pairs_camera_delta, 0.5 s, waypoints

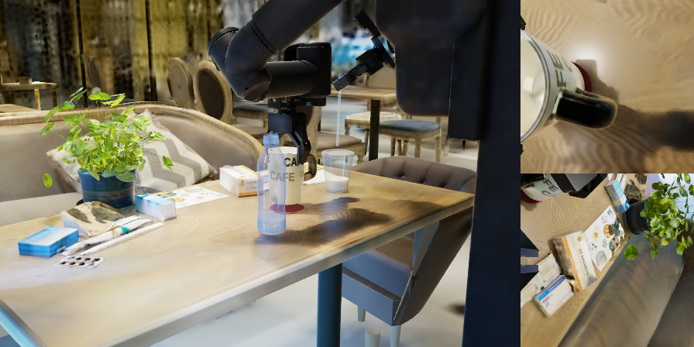R 218 -245 1504, -81 57 15, 2 -22 98, 7. L 66 -30 1363, 0 97 23, 71 16 -69, 90. Camera 402, 0 -97 -23

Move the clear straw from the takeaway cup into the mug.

R: position x=-1 y=-4 z=-1 rotation rx=+0.8 ry=-0.4 rz=+0.2 grip=-3 | L: position x=+3 y=+12 z=+2 rotation rx=-0.3 ry=-2.5 rz=-0.7 grip=-42
